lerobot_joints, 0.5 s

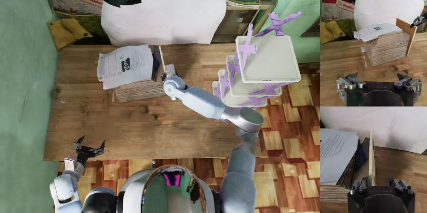R joints 6 67 -52 79 103 -30 57, 686 -46 289, 64 3 -77, 16 -98 10, 46. L joints 111 -78 -72 -135 -18 33 40, 301 336 340, 79 -21 -58, -25 -97 1, 103. Camera 63 30 1455, 34 -2 -94, -2 -100 1
{"right_j1.pos": 6.1, "right_j2.pos": 66.8, "right_j3.pos": -51.7, "right_j4.pos": 78.6, "right_j5.pos": 103.4, "right_j6.pos": -30.0, "right_j7.pos": 56.7, "right_grip.pos": 45, "left_j1.pos": 110.5, "left_j2.pos": -78.0, "left_j3.pos": -72.0, "left_j4.pos": -135.0, "left_j5.pos": -17.9, "left_j6.pos": 33.4, "left_j7.pos": 39.5, "left_grip.pos": 100}

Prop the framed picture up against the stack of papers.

{"right_j1.pos": 11.0, "right_j2.pos": 61.6, "right_j3.pos": -52.9, "right_j4.pos": 90.9, "right_j5.pos": 110.7, "right_j6.pos": -28.5, "right_j7.pos": 64.0, "right_grip.pos": 48, "left_j1.pos": 110.5, "left_j2.pos": -78.0, "left_j3.pos": -72.0, "left_j4.pos": -135.0, "left_j5.pos": -17.9, "left_j6.pos": 33.4, "left_j7.pos": 39.5, "left_grip.pos": 100}
